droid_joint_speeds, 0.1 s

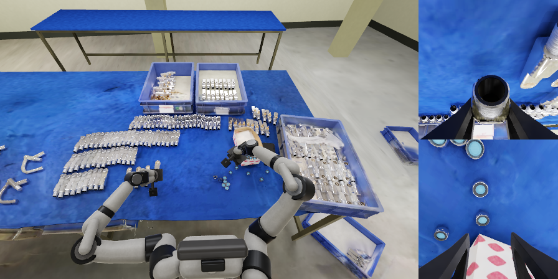R joints 32 155 57 -108 44 -10 -61, 497 -170 100, 6 4 -100, 79 61 7, 42. L joints 47 106 73 -127 -38 -46 -47, 444 297 72, 53 6 -84, -7 100 3, 28. Camera -69 18 1013, 63 -3 -77, -4 -100 2

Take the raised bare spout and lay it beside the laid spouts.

[0.12, 0.05, 0.02, 0.10, -0.12, 0.06, -0.07, 0.52, 0.17, 0.05, -0.09, 0.01, -0.24, 0.20, 0.19, 1.00]
